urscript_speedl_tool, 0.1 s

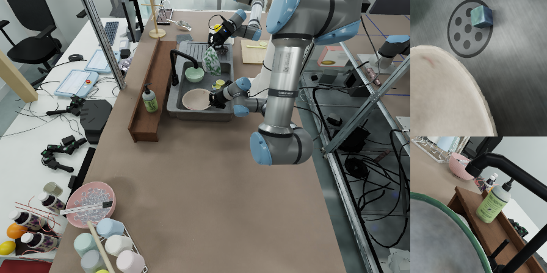R 24 740 1188, -67 37 -64, -71 -56 43, 7. L 41 951 928, -53 79 29, 70 61 -38, 6. Camera 1003, 0 81 58, 100 -1 0

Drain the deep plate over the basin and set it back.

speedl(in_tool([0.000, 0.000, 0.000, 0.00, 0.00, 0.00]), a=5) # right
rq_move(255) # right
speedl(in_tool([0.000, 0.005, 0.007, 0.00, 0.00, 0.00]), a=5) # left
rq_move(255) # left
